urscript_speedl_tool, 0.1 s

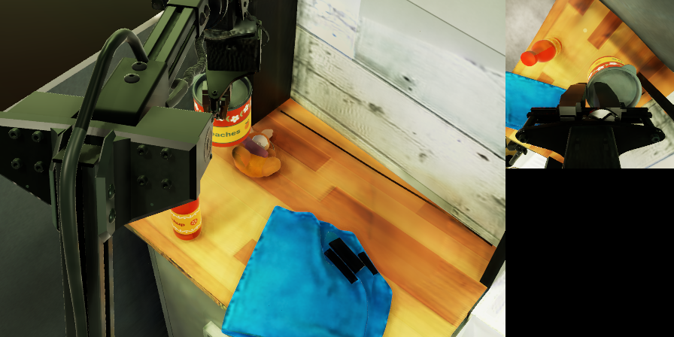R -33 492 488, -1 100 -1, 4 2 100, 8. Camera 621, 0 77 63, 100 0 0

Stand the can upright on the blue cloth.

speedl(in_tool([-0.063, -0.133, 0.027, 0.00, 0.00, 0.00]), a=5)
rq_move(250)
